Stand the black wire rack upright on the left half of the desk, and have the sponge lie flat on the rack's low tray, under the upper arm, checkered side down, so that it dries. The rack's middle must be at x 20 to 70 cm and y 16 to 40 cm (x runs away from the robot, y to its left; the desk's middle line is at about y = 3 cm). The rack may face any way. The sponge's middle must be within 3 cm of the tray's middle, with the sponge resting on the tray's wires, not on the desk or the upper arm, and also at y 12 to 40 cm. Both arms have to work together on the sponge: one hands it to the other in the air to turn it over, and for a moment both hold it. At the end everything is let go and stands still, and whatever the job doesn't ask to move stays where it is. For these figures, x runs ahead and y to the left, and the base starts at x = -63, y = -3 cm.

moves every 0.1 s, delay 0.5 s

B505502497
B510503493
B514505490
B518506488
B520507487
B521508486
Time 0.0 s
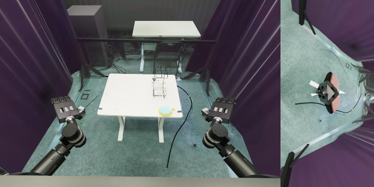C548 R629702374488565575599504512117e624654257 L380698376519561577598492482122e381654260 E500548

B521508485
B521508485
B521508485
B521508485
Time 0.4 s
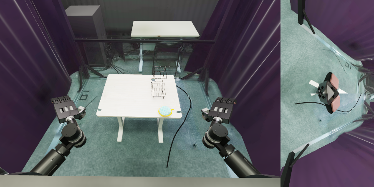C549 R627703372488565575599504512117e621655254 L379699376520561577598492481122e379656259 E500548

B521508485
B521508485
B521508485
B521508485
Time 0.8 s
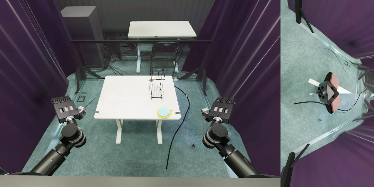C548 R628702374487565575599504514117e624654257 L380698374518561577598492483122e382655257 E500548

B521508484
B521508484
B521508484
B521508484
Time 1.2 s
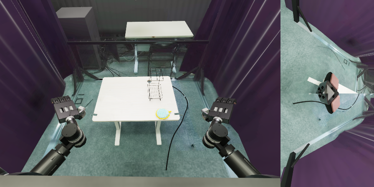C548 R624702375488565575599504512117e618655258 L375698379520561577598492482122e376655261 E500548

B521508485
B521508485
B521508485
B521508485
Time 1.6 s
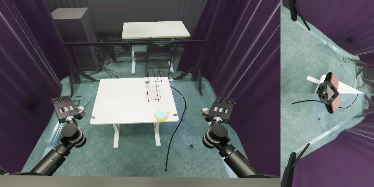C548 R627702374489565575599504511117e621654256 L378698379520561577598492481122e378655261 E500548

B521508484
B521509485
B521509484
B521509485
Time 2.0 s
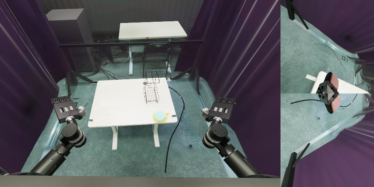C548 R629700373489565575599504511117e622652256 L380696379520561577598492481122e380653261 E500548

B521508485
B521508484
B520508485
B520508484
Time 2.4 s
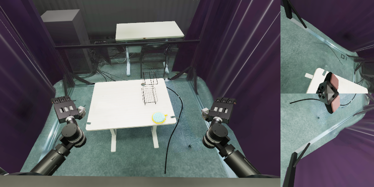C548 R628700377489565575599504511117e622652260 L380696382520561577598492481122e379652265 E500548

B520508484
B521508484
B521508485
B521508485
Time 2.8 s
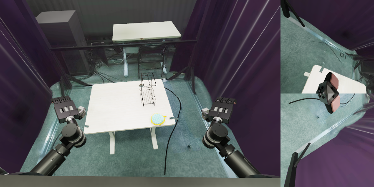C548 R624700374488565575599504512117e618652257 L375696379520561577598492481122e375652261 E500548

B521508485
B521509485
B521509485
B520509485
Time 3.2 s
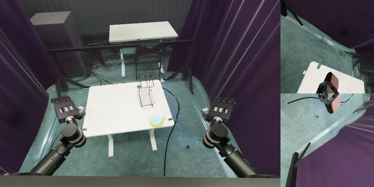C547 R628698375488565575599504512117e623650258 L380693378519561577598492482122e381650261 E500548

B520508484
B520508484
B521508484
B521508484
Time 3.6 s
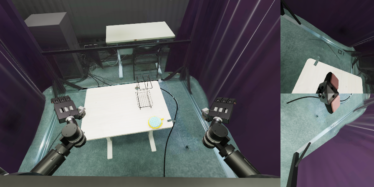C548 R628700376488565575599504512117e622652258 L379696380520561577598492482122e379652262 E500548

B521508485
B521508485
B520509485
B520509485
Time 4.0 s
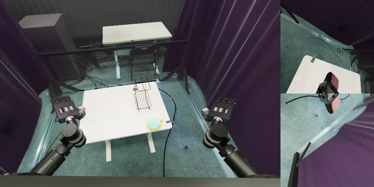C548 R627701374489565575599504511117e620653257 L378696381521561577598492480122e377653263 E500548

B520509485
B520508485
B521508484
B521508484
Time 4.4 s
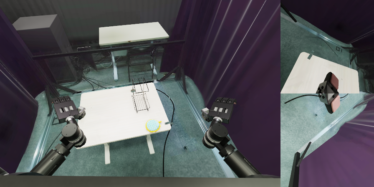C548 R628700376488565575599504512117e622653258 L380696380520561577598492481122e380653263 E500548

B521508484
B521508485
B520509485
B520509485
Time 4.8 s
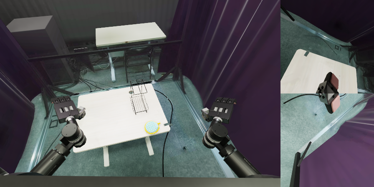C548 R628704370489565575599504510117e620656253 L379700378521561577598492480122e378657260 E500548

B520509485
B520508484
B520508485
B521508484
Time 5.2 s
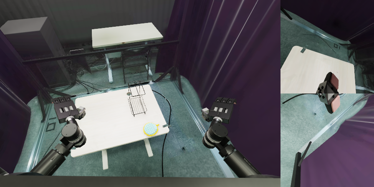C548 R627701376489565575599504511117e621653259 L379696381520561577598492481122e378653263 E500548

B521508484
B521508485
B521508485
B521508485
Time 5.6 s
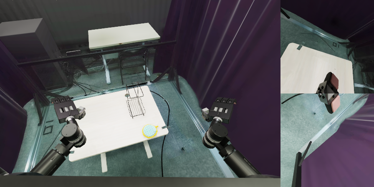C548 R627702375488565575599504512117e622654258 L379698379520561577598492482122e379654261 E500548

B521507485
B521507484
B521507484
B521507484
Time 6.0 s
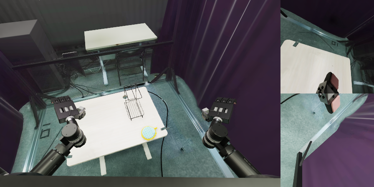C548 R629700376488565575599504512117e624652259 L381696379519561577598492482122e382652261 E500548

B521506485
B521506485
B521506485
B521505485
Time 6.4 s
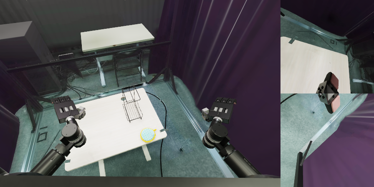C548 R628702373488565575599504512117e622654256 L380697378520561577598492481122e379654260 E500548

B521505484
B521505484
B522505484
B522505485
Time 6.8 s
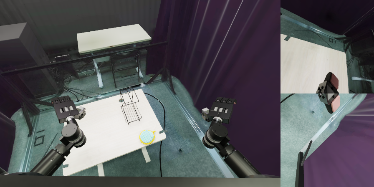C548 R629702374489565575599504511117e622654256 L380698380520561577598492481122e379655263 E500548

B522505485
B522505485
B522505485
B521505485
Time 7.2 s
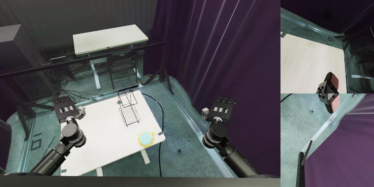C548 R634700376488565575599504512117e628652259 L385696380520561577598492481122e385652263 E500548

B521506485
B521506484
B522506484
B522505484
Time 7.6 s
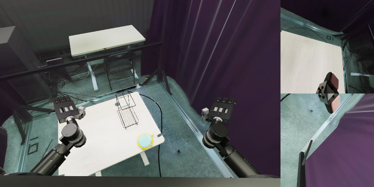C548 R628702374489565575599504511117e621654257 L380697380520561577598492481122e379654263 E500548

B522505485
B522505485
B522505485
B522505485
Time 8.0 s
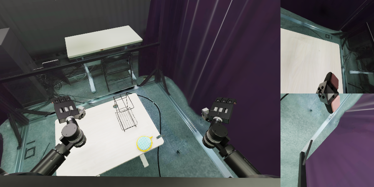C548 R629701375489565575599504511117e623653258 L381696381520561577598492481122e380653264 E500548

B522505484
B522506484
B522506484
B522506485
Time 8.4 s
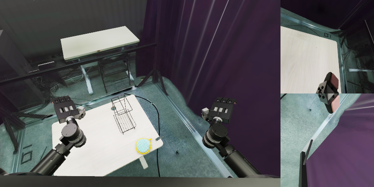C547 R628697379490565575599504510117e621649261 L380693387521561577598492480122e378650269 E500548

B522505485
B522505485
B521505485
B521505485
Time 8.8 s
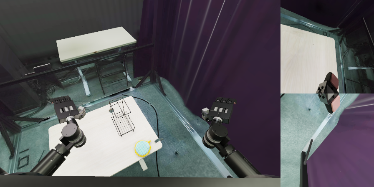C549 R627698370489565575599504511117e621650253 L379693375520561577598492481122e379650258 E500548

B521506485
B522506484
B522506484
B522506484
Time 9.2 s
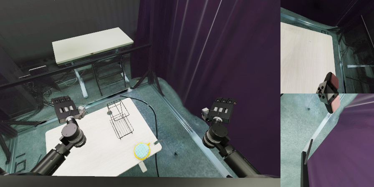C548 R626700377489565575599504511117e620652260 L378695383520561577598492481122e377652265 E500548

B522505484
B522505485
B522505485
B522505485
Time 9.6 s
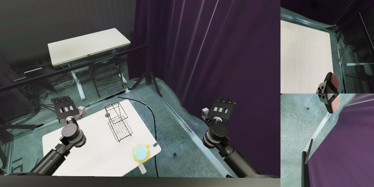C548 R629701374489565575599504511117e623653257 L381697380520561577598492481122e380654263 E500548

B522506485
B522506484
B522506484
B522506484
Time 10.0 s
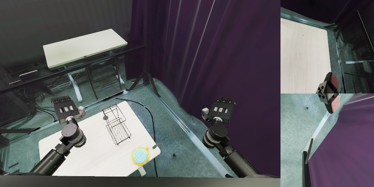C548 R631702375489565575599504511117e625654258 L383697380520561577598492481122e382654262 E500548

B522506485
B522506485
B522506485
B521505485
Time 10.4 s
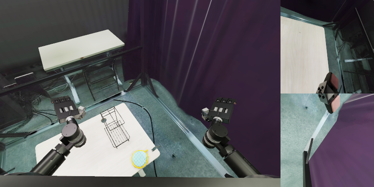C548 R627700373489565575599504511117e621652256 L379695379520561577598492481122e378652261 E500548

B521505485
B521505484
B517504488
B512503491
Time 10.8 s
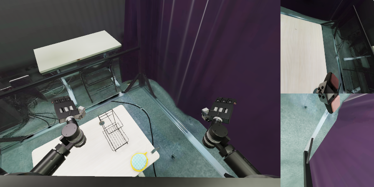C548 R630700373488565575599504512117e625652256 L382695377520561577598492482122e382652260 E500548

B508502494
B505501497
hold
hold
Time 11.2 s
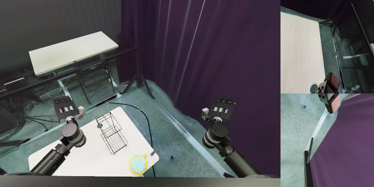C548 R630700372488565575599504512117e624653254 L381696375519561577598492482122e382653257 E500548

hold
hold
L501500501e500500500
L502500504500502500500e500500501
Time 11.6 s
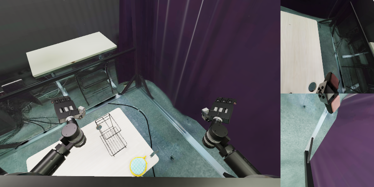C547 R628698378488565575599504512117e623650260 L379693381519561577598492482122e380650263 E500548

L503500507500503500500e499500501
L504501510500504500500e500500501
L506500514500506499500e499500501
L508500515500507499500e498499501
L509500517500509499500e498499502
L511500519500510499500e498499502
L512501518500510499500e499499503
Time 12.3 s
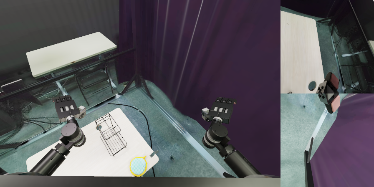C547 R628698378488565575599504512117e623650260 L381694384523561576597492477122e380650264 E500548

L514501519500511499500e499499503
L515501519500513499500e498499503
L517501518500514498500e498498503
L518502517500514498500e498498504
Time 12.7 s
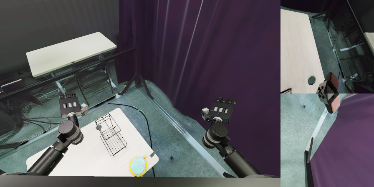C547 R628698378488565575599504512117e623650260 L386694391534560572593490464122e379649264 E500548

L520501515500514498500e498498505
L521500512500515498500e498498504
L522500510500516497500e497498504
L522500506499516497500e497498505
